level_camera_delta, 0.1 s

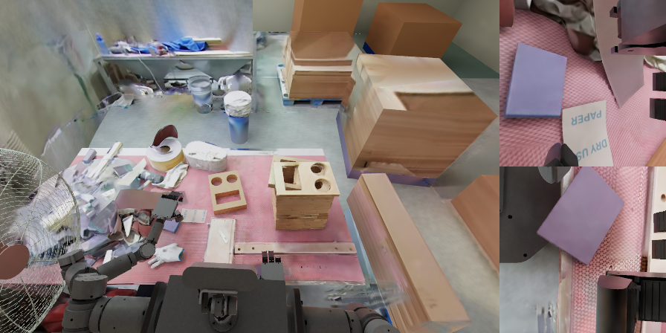R 81 1147 348, -15 98 11, -51 2 -86, 102, tips -60 -38 150, -92 -154 147, -67 -172 144, -6 -90 64. L -398 1109 668, 12 99 12, -30 -8 95, 95, tips -60 62 142, -81 168 130, -59 194 128, -11 105 32. Camera 1216, 0 74 67, 100 -1 0

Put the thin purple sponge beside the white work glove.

R564488540508514496504t500500500i500500500m500500500r500500500 L500500500500500500504t500501500i500500500m500500500r500500501
